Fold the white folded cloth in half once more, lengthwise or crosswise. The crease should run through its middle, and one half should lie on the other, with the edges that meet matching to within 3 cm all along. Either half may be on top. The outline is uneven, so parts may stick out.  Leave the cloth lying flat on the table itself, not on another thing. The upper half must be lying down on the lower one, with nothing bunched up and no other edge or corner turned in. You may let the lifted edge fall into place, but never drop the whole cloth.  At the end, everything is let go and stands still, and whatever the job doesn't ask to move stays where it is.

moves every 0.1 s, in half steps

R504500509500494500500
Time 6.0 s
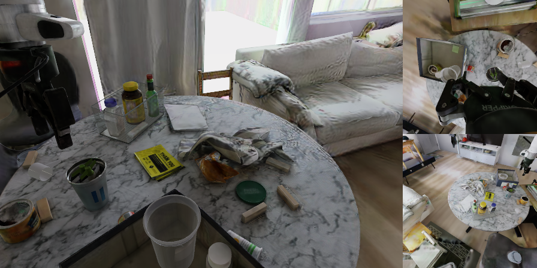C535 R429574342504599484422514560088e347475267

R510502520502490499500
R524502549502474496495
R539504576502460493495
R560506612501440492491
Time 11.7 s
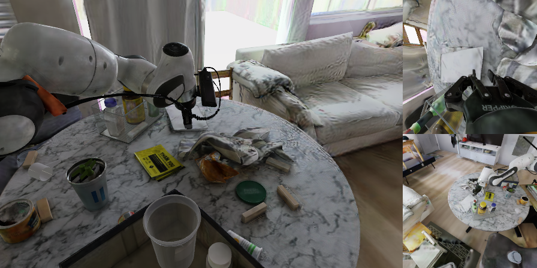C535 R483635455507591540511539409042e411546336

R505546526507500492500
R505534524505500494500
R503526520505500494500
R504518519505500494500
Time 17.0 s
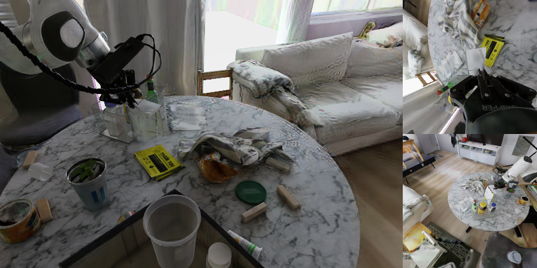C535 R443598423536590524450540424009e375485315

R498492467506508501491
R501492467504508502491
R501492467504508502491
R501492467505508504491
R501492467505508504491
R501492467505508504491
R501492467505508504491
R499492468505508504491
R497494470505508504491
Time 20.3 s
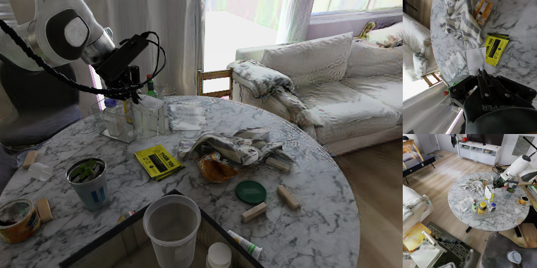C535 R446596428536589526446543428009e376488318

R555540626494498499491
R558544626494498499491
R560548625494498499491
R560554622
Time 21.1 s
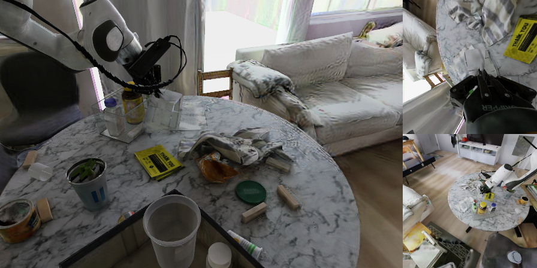C535 R458607457538588527447545428009e384512339

R558586606512498496491
R557588604516498495491
R557588604522498493491
R556582600522500493491
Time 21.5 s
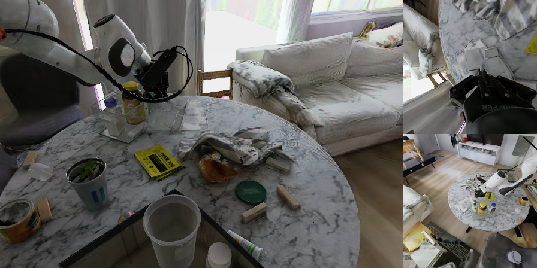C535 R463617469541585533450551430009e388529347

R554574594522502493491
R549558576518502494491
R544542562515502497491
R535526541512502499491
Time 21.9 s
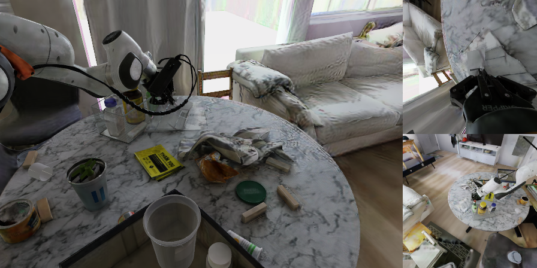C535 R466625479543581539452558434009e390546350

R529516523507502500491
R526512508
R523510501
R518512491
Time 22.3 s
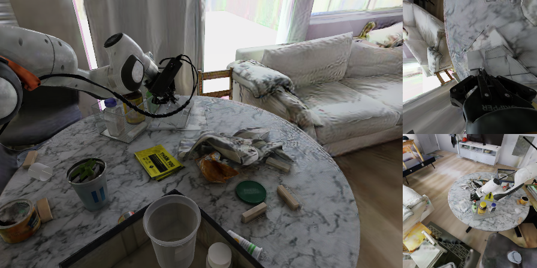C535 R467625482544579542453560436009e391551350

R514516485
R506520468496504505491
R499524451496504505491
R493522436492502506491
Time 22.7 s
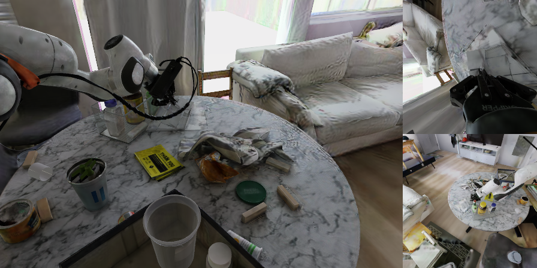C535 R467627480543580542452560436009e391549350

R487518422489502506491
R483514416486502505491
R477512412486502505491
R474512410485502506491
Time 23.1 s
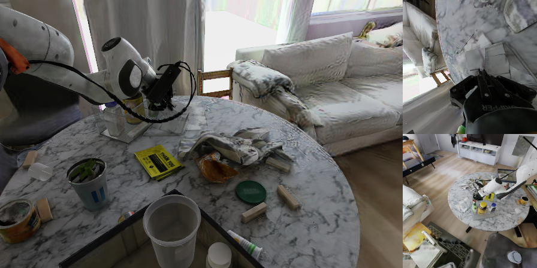C535 R464628472541582539450556434009e390538349

R472512411484502505491
R472512411482502506491
R472514411480502507491
R473518416480502507491
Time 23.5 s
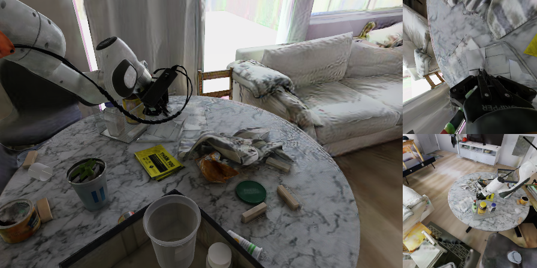C535 R461630463539586533448550431009e389529347

R474524417479502505491
R477528428481500504491
R479530438484500505491
R484526452487500502491
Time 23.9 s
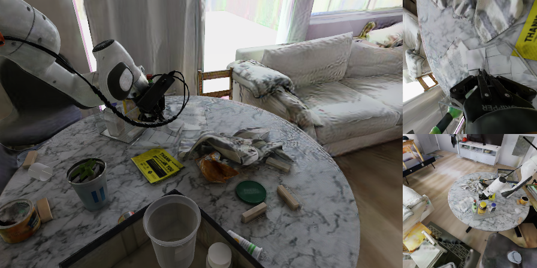C535 R458633455537589528447545428009e388524345

R490520463488500501491
R494512472493500500491
R497508480493500500491
R500504483
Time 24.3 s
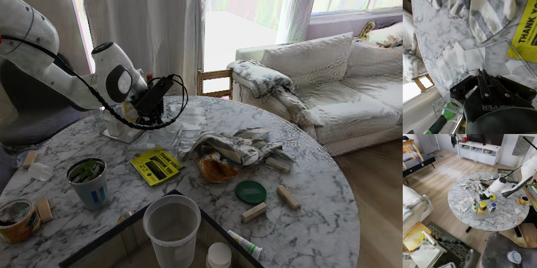C535 R457635453536590526446543427009e388523345

R501504484
R502504486
R502504486
R502504486
R502504486
R502504486
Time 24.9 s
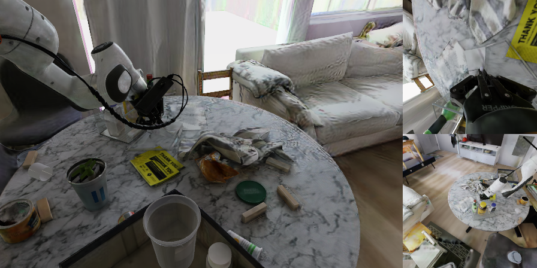C535 R457635453536590526447543427009e388523345

R501504487
R500504490
R501502494
R500502497
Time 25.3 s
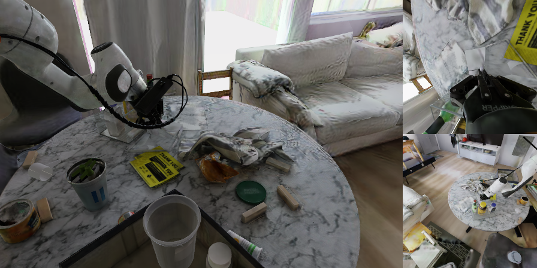C535 R457635451537590524447542426009e388522344

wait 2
R502492499
R502484499
R502460499
R501438502
R502414506
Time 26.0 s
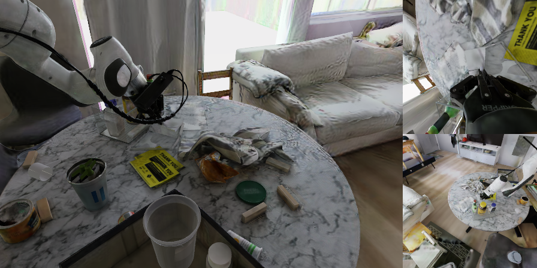C535 R457630452537590524446542427009e387520343

R502398513
R510398530501498502491
R517404547
R529438573507496500491
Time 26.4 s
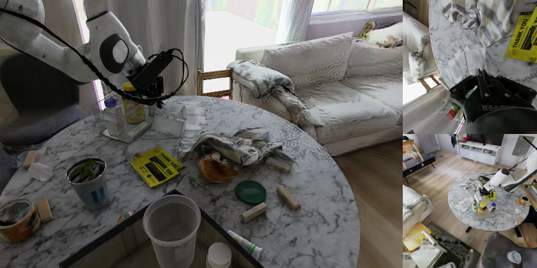C535 R459613455538589524446543428009e387515341

R537472594513496498491
R542526604516496495491
R544570610519496496491
R542592608521496495491
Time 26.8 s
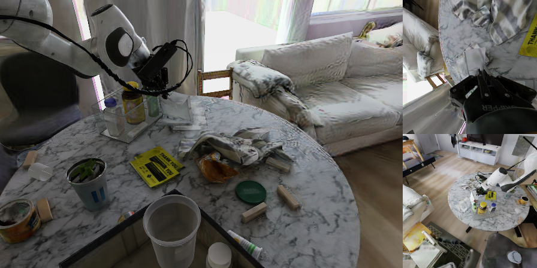C535 R463612465541587528448548429009e388522344

R544592610527496493491
R542574601525498494491
R540556592524498495491
R534534577521498495491
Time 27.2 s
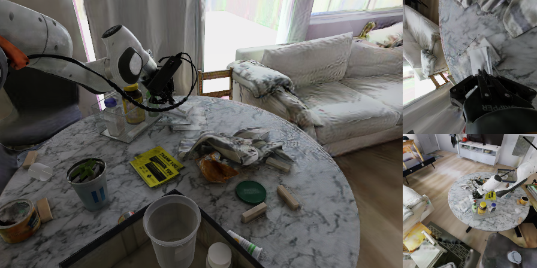C535 R467623474543583535450554433009e391539349

R526522565518498497491
R517514547513498498491
R511510534510498500491
R506508525507498500491
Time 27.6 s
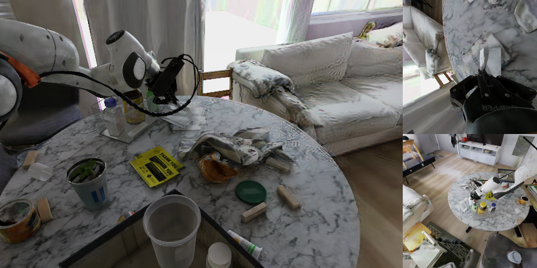C535 R469624479544581539451558435009e392549350

R504508519506498501491
R502508516
R502510513
R502512513
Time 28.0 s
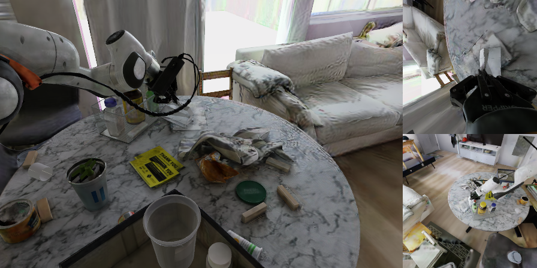C535 R469624480545580539451559435009e392550350

R501512512
R501512512
R501512512
R501512512
R501512512
R501512512
R501512512
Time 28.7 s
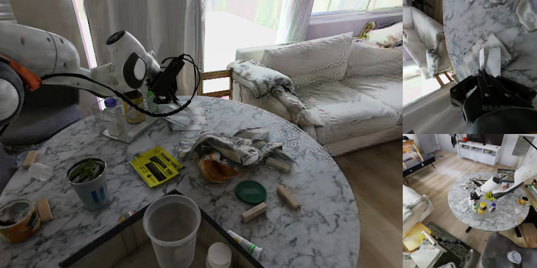C535 R469625480544581539450558436009e392551350

R502508513
R502498513
R502486513
R502480513
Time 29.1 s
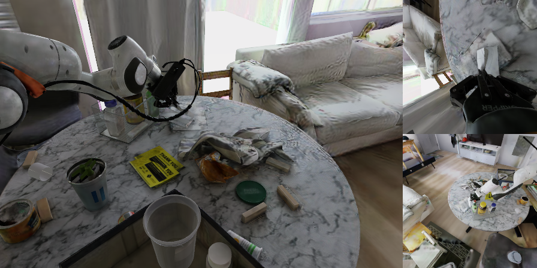C535 R469628480544581539450558436009e393554350

R502476513
R503478510
R502480509
R502480509
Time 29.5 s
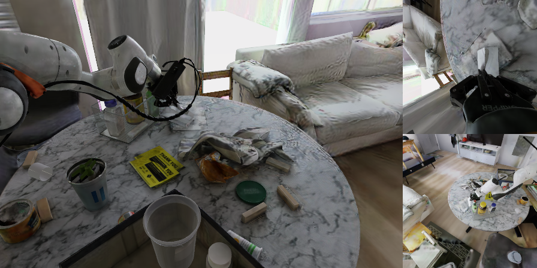C535 R469627480544581539450558436009e393554350

R502480509
R500474507
R500470507
R498452501501498502491
R498434497498498501491
R494416485494498505491
R485406473488498507491
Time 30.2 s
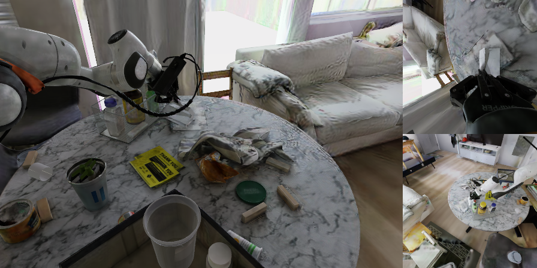C535 R470622480544581539450558435009e393551350

R473424450480498510491
R461446434477498512491
R455480422477498512491
R451502414479498513491
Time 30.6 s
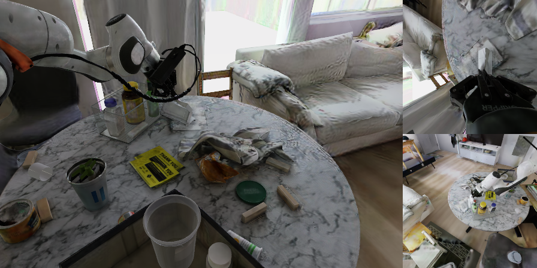C535 R468617474541586531448550431009e392540348

R453518413483498510491
R453524413484498509491
R457524418489498506491
R459524424
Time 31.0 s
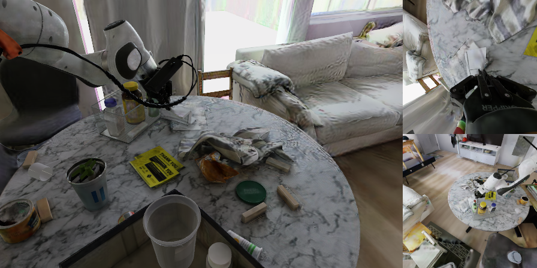C535 R463624464536590524446541427009e391532347

R463524426
R466526423502498499491
R470526425503500500491
R473526426505500504491
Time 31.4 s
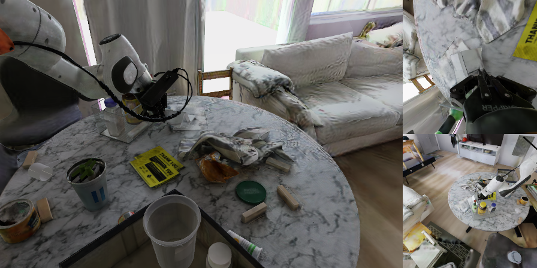C535 R459633456534591523446539425009e391527345

R476522433505500504491
R479518441508500504491
R480510453508500504491
R480504460508500504491
